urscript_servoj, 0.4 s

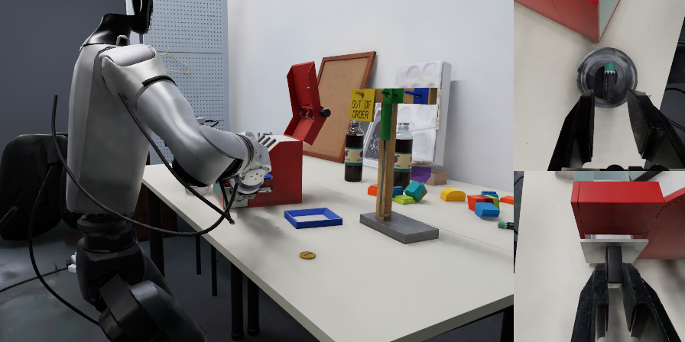R joints -30 -49 44 -20 29 27 32, 229 -10 36, 13 80 -58, 99 -17 0, 12. L joints 18 90 9 -18 -35 16 -59, 198 225 76, 14 -51 -85, -96 -29 1, 27. Camera -95 -803 259, 42 89 -19, 91 -42 -1
servoj([-0.5152, -0.8630, 0.7704, -0.3416, 0.5082, 0.4668, 0.5641]) # right
rq_move(218) # right
servoj([0.3061, 1.5746, 0.1657, -0.3177, -0.6057, 0.2862, -1.0281]) # left
rq_move(172) # left

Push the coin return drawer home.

servoj([-0.5319, -0.8360, 0.7828, -0.3427, 0.5041, 0.4906, 0.5503]) # right
rq_move(255) # right
rq_move(168) # left
